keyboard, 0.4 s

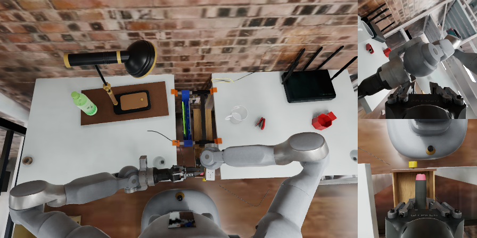R 124 1203 134, -6 100 3, -100 -6 4, 25. L 81 938 76, 99 -7 10, -1 -87 -50, 32. Camera 1148, 0 95 31, 100 0 0

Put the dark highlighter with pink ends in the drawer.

R> f20 x25
